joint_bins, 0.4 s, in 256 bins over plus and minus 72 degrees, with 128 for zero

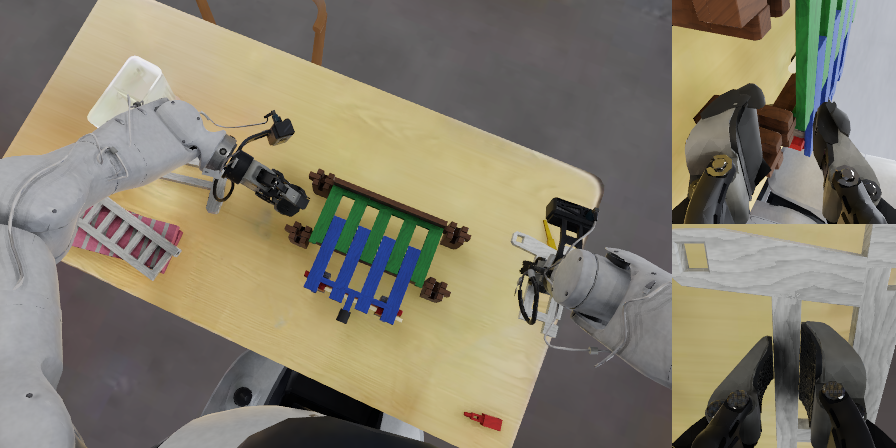R joints 32 -64 -69 -96 62 22 14, 450 -245 81, 24 2 -97, 6 -100 0, 15. L joints 22 -49 19 -47 -73 -42 -70, 402 199 84, -6 -93 -37, -2 -37 93, 27. Camera 204 42 920, 22 9 -97, 39 -92 0

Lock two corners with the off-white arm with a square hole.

149 132 128 118 127 132 141 0 128 128 128 128 128 128 128 58
